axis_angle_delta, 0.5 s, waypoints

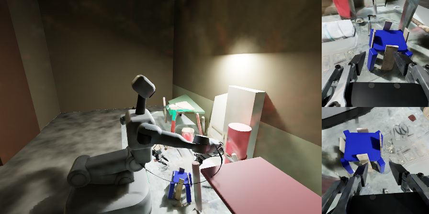R 451 -47 265, -47 33 -82, 48 88 8, 48. L 244 76 250, 72 -43 -54, -49 -87 4, 61. Camera -134 -1059 1161, 26 92 -29, 96 -27 0

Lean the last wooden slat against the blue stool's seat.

right position: 0.2 0.4 0.5; rotation: 0.44 -0.75 0.48 0.2; gripper: 4.8
left position: 0.0 0.0 0.0; gripper: 6.2
